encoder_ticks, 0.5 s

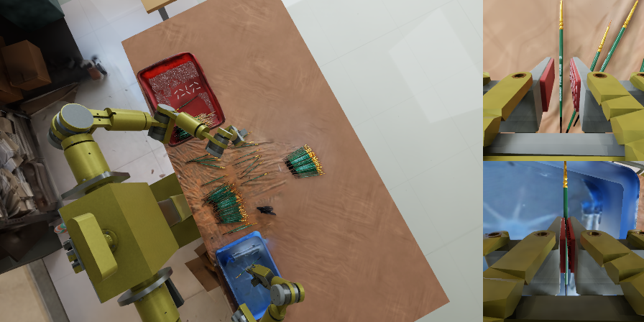R joints -66 58 -119 115 74 -128 49, 260 -417 89, -45 14 -88, -11 97 21, 2. L joints -126 -98 147 -82 -15 102 -64, 527 171 29, 21 2 -98, 10 -99 0, 16. Camera 426 -26 1287, 4 7 -100, 89 -46 0
1301,2707,698,3353,2895,593,2600,2,620,938,3715,1114,1877,3208,1319,16

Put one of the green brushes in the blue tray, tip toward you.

1297,2707,696,3351,2888,596,2601,0,622,938,3718,1120,1878,3202,1321,18
